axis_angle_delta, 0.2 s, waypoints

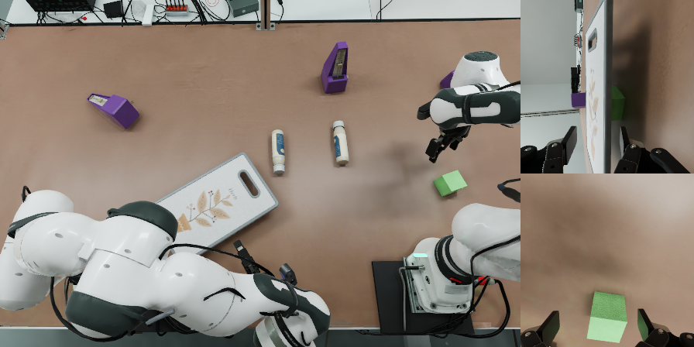R 322 -567 102, -34 -16 -93, 51 -86 -4, 89. L 29 94 90, 82 49 -30, -26 -15 -95, 53. Camera -85 17 1041, 35 2 -94, 0 -100 -2

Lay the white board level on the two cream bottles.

right position: -2.3 -2.1 1.2; rotation: -0.33 0.00 -0.94 6.3; gripper: 8.9
left position: -0.1 0.1 -0.2; rotation: -0.67 0.49 0.56 0.8; gripper: 5.3
